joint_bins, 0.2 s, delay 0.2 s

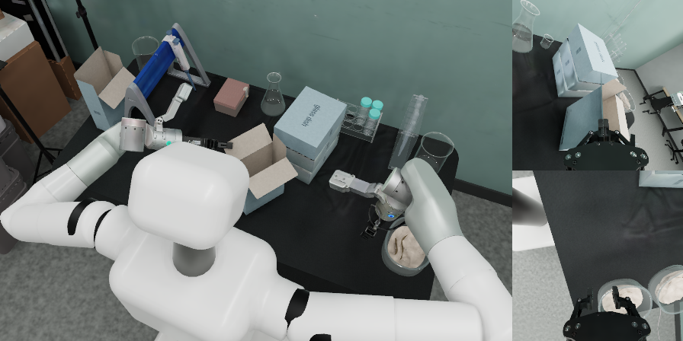R joints 122 70 -133 -113 31 40 58, 365 -270 165, 10 14 -99, 99 -13 8, 34. L joints 9 54 -2 -117 -104 46 0, 412 151 223, 53 -76 -38, -37 -60 71, 1. Camera -250 -233 1255, 50 23 -83, 42 -91 0

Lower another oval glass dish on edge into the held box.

131 134 124 130 116 118 134 127 128 128 128 128 128 128 128 0
